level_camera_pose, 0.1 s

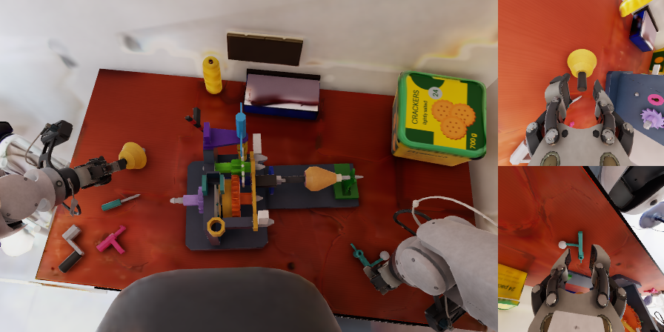R 272 792 77, -1 100 -1, -82 -2 -58, 37. L -301 779 306, 45 71 54, 83 -56 5, 39. Camera 852, 0 93 37, 100 0 0
R568698269499600499418498442037 L425695326545571554583444505039

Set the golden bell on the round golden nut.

R568698269499600499418498442036 L425696327545571554583444505039
